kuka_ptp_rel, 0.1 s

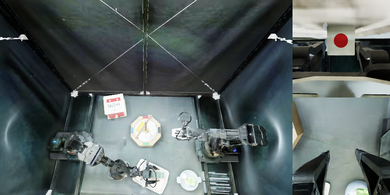R joints -6 -22 40 -10 72 92, 56 -244 152, 18 -2 -98, -7 -100 1, 46. L joints -24 37 17 -36 -37 22, -179 -90 37, -6 -93 -37, 100 -6 0, 58. Camera -206 -10 1247, 44 0 -90, 2 -100 1

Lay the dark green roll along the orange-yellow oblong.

R: GRIP(44.9)
L: PTP_REL {A1 0.02, A2 -0.03, A3 -0.01, A4 0.10, A5 0.01, A6 -0.04}
L: GRIP(57.2)
